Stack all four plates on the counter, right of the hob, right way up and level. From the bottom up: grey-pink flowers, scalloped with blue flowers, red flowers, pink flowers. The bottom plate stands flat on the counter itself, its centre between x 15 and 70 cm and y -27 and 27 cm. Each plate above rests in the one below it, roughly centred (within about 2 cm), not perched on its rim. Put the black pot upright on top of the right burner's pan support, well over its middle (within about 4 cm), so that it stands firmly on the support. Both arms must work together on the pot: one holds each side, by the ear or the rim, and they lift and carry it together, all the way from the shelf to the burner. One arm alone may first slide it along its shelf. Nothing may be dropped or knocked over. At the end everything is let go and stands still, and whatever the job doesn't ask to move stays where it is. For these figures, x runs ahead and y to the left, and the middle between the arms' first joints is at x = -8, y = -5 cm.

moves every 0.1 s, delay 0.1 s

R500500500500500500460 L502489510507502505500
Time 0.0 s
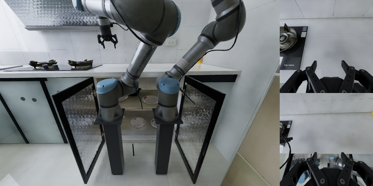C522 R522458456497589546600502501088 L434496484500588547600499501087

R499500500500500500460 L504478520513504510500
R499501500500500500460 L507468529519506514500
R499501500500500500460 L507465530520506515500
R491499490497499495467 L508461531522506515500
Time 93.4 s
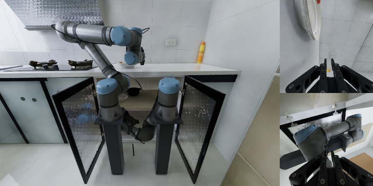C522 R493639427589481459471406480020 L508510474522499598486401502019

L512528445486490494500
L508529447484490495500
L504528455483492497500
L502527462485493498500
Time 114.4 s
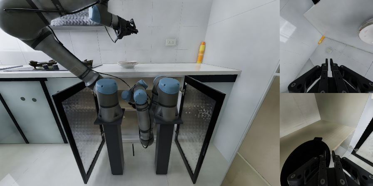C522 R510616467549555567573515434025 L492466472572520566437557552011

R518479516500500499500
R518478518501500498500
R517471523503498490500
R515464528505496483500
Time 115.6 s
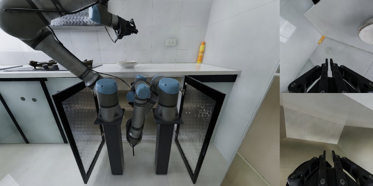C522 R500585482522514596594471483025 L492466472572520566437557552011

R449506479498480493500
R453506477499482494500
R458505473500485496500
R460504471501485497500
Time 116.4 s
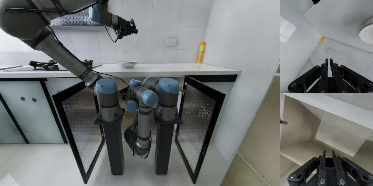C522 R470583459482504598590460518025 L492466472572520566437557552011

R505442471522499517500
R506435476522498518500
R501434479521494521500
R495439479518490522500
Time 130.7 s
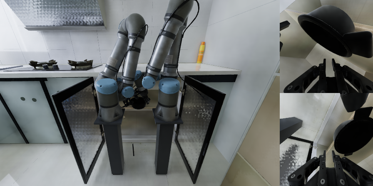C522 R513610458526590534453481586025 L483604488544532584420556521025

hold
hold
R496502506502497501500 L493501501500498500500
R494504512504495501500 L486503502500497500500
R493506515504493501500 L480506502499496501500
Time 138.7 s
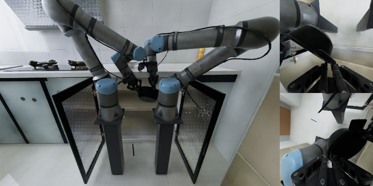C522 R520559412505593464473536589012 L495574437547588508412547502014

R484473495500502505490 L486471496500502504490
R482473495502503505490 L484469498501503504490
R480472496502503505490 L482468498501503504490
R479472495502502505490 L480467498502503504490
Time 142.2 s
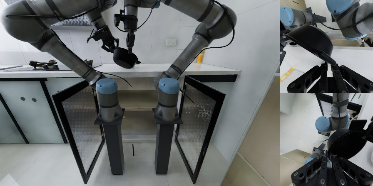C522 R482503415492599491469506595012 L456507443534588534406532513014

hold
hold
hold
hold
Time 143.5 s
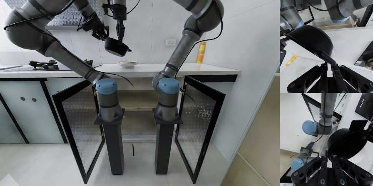C522 R464487430491597521464477590012 L436482456531573561405527516014

R468472530516497501490 L467459522515498500490
R468471530516497501490 L467459522515497500490
R467471531516497500490 L466459521515498500490
R466471531515497500490 L466459521515498500490
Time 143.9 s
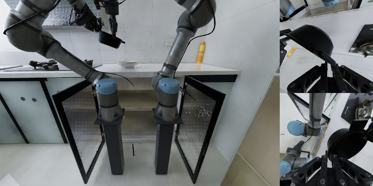C522 R452477441489591540461459583012 L424466464528560575404523518014

R465471531515498500490 L465460521515498500490
R465470531516498500490 L465461521515498499490
R464470531516499500490 L464462520515498499490
R465470531515499499490 L464464520515499499490
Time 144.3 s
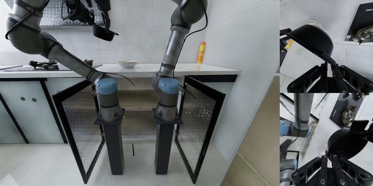C522 R439467451488582556459444572012 L410452471526544586404519519014

R466472530513499499490 L465467520513499499490
R467473529513499498490 L466470520512499499490
R468476528512499498490 L468473519511499498490
R468477527511499498490 L468475518511500498490
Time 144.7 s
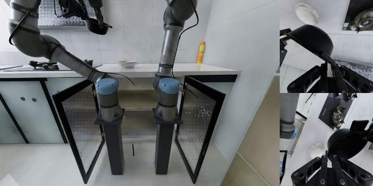C522 R427457461489572569457434562012 L397440478525529592404517521014

R469479527510498498490 L469478519510500498490
R469480527510499498490 L468479519509499498490
R470482527509499498490 L469482520508499497490
R470483527508499498490 L469484519508499497490
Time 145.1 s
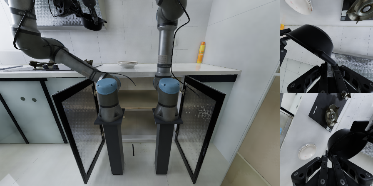C522 R415451471490563577454429553012 L385432485524517595404517522014

R471486526507498498490 L470487519507499497490
R472487526507499498490 L470489519506499498490
R472488526506499498490 L471491520505499497490
R472489526505499498490 L470493521505499497490
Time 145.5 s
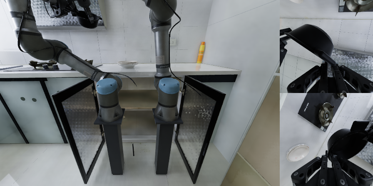C522 R405446480490557581451426546012 L374428492524508597404519522014

R482493517503499499490 L481496513503499498490
R492496508 L493498505
L501500499
R500498501
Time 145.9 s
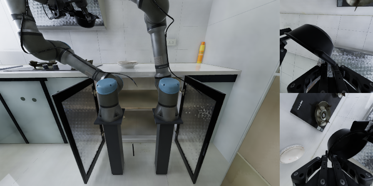C522 R400445484490555583449426544012 L369427495523505597404520521014

R500498501
R500498501
R500498501
R500498501
R500498501
R500498501
R500498501
R500498501
R500498501
R490497511502500499490 L491499509501500499490
R481497521503500499490 L480499518503500498490
R474497529503499498490 L472501525503499497490
R475499528502498498490 L473504524502498497490
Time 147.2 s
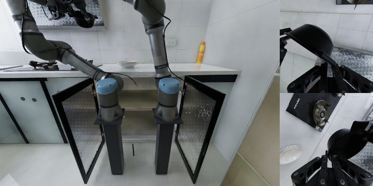C522 R396445488491554584448426542012 L364427499523503597405521522014

R477501527501498497490 L474507523500498497490
R479503525501498498490 L477508522500498497490
R480505524500498498490 L479510521499498498490
R481506523 L480510521499498498490
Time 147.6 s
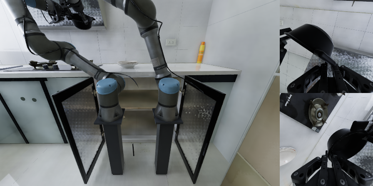C522 R386446498490553584444427539012 L353430508520501598405526519014

R479509526498498498490 L477514523498498498490
R477511528497497498490 L475516526497498497490
R478510526497497498490 L476515523497497498490
R480508522498497499490 L479511519497497499490
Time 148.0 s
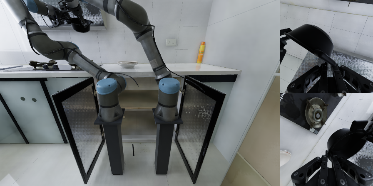C522 R378450508489556582440430540012 L344436517517504598406530515014

R482507517498498500490 L482509515497498500490
R483507516498498500490 L483509514497498500490
R488509513497499500490 L488512512496499500490
R492511511497499500490 L492513510496499500490
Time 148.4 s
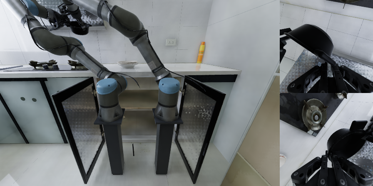C522 R371454513488558580438432540012 L337440522515507599406532512014

R496514509496499501490 L496516509495499500490
R497516508496499501490 L497518508495499500490
R497518507495499501490 L498521508494499500490
R496519506495499500490 L497522507494500500490
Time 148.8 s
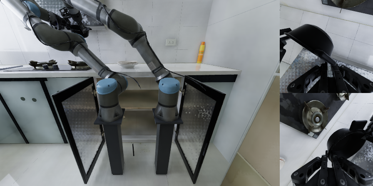C522 R370460516487563577438434543012 L336447526513514598406533508014

R497521504494500500490 L497525506494500499490
R498521502494500500490 L498526504494501499490
R497523502494500499490 L497528504494500498490
R495524503495499499490 L495529503494499499490
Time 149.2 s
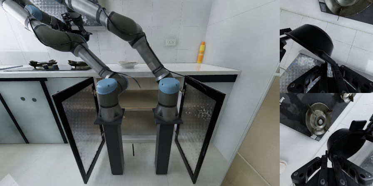C522 R369467517487568572437438547012 L335455527514520597407535506014

R493524503495499499490 L493530502494498499490
R493525502495499499490 L493530501494499499490
R495515501497499499490 L496518500496499499490
R498505501 L500506500
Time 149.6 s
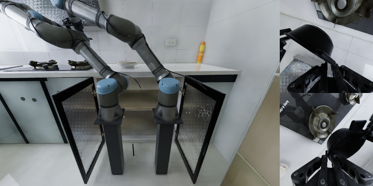C522 R367477518488573567435443551012 L332467528513527595407537502014

hold
R500498500 L501497500
R500498500 L501497500
R500498500 L501497500
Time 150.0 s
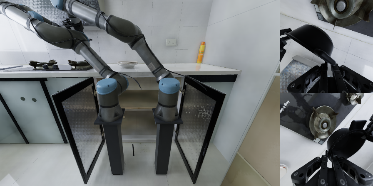C522 R367477518488573567435443550012 L332467528513528595407538501014

R500497500
R500497500
R500497500
R499498500
R499498500
R499498500
hold
R497502499 L498505500499500499490
R495506499499500499490 L495511499
R494507499 L495512499498500498490
R494508498498500499490 L494512498
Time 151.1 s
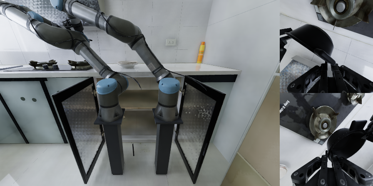C522 R366479518489574566434445551012 L331470528513529595408539501014

R494508498498500499490 L495511499498500498490
R493511498 L493515499497500498490
R493510498498499499490 L493515499497500498490
R494508499 L495511499
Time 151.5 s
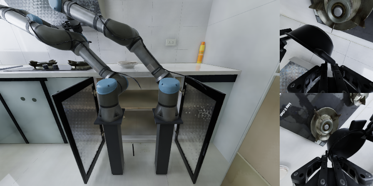C522 R364483517490576564433447552012 L329475528514531594409541500014

R495507498499500499490 L495512498499499498490
R495509499499500499490 L495513499498500498490
R494510499 L494515499497500498490
R493510499498499499490 L495514499497500499490
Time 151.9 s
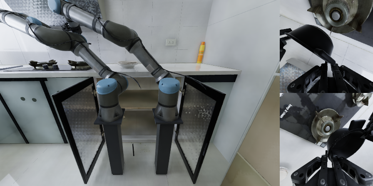C522 R363486516491577563432449553012 L327479527515533593410544499014

R494511499 L495515499498499498490
R494511499498500499490 L495515499498499498490
R495510499 L496512499498500498490
R494510499498500499490 L496513499498500498490
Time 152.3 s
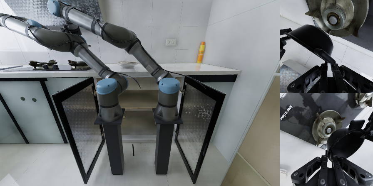C522 R361491516492579561431452554012 L325485527515535593411546497014

R494512499 L496516499498500498490
R495509499498500499490 L496514499498500498490
R495510499 L496514500498500498490
R495509499498500499490 L497513500498500498490
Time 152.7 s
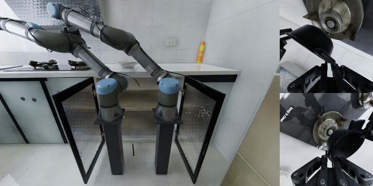C522 R359495516494580560430454555012 L323490527516537592412548496014

R496511500 L497515500498500498490
R496509500 L497514500498500499490
R496508500499499500490 L498512500498500499490
R497506500 L498510500498500498490
